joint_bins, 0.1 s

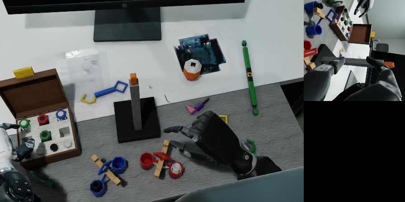R joints -20 -29 37 -28 -48 4 -11, 358 -12 220, 47 81 -35, 30 22 93, 37, tips 3 86 174, 5 145 186, -7 91 119, -27 92 121, -46 95 119. L joints -28 8 26 -21 78 25 -59, 477 323 122, 53 -47 -70, 77 61 18, 42, tips 14 98 165, 16 163 170, 22 103 108, 41 105 108, 58 110 104. Camera 107 80 868, 47 -10 -88, -20 -98 0

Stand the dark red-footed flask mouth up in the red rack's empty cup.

128 128 128 128 128 128 128 112 128 128 128 128 128 128 128 128 128 128 128 128 128 128 128 119 121 135 142 139 129 133 112 128 128 128 128 128 128 128 128 128 128 128 128 128 128 128
